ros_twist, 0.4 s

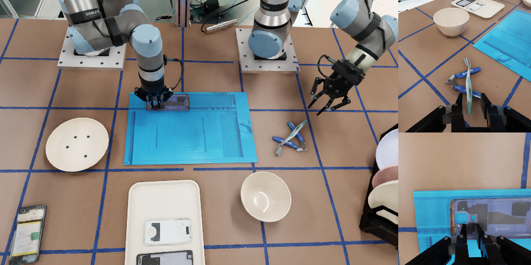R 306 -100 24, -1 0 -100, 0 100 0, 17. L 382 447 108, 42 -49 -76, -74 -67 2, 32. Camera 853 -12 814, -48 7 -88, 4 100 7

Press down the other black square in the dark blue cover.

right_twist: {linear: {x: 0.001, y: 0.001, z: -0.003}, angular: {x: 0.00, y: 0.00, z: 0.00}}
right_gripper: {position: 0.017}
left_twist: {linear: {x: 0.000, y: 0.000, z: 0.000}, angular: {x: 0.00, y: 0.00, z: 0.00}}
left_gripper: {position: 0.033}
